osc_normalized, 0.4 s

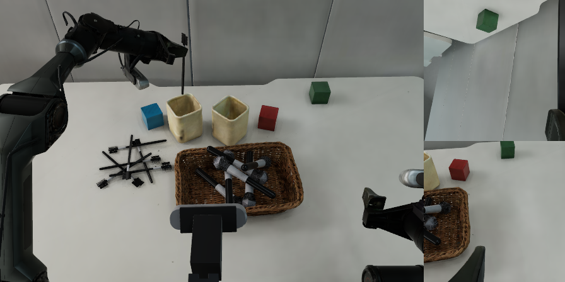R 108 -320 288, 86 -4 -51, -8 -100 -5, 101. L 542 56 271, 38 -78 -49, 85 51 -15, 4. Camera -240 -1 834, 66 -2 -75, -3 -100 0

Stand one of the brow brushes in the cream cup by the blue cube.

[0.000, 0.000, 0.000, 0.000, 0.000, 0.000, -0.99, -0.003, -0.003, -0.342, 0.004, 0.007, 0.004, 1.00]
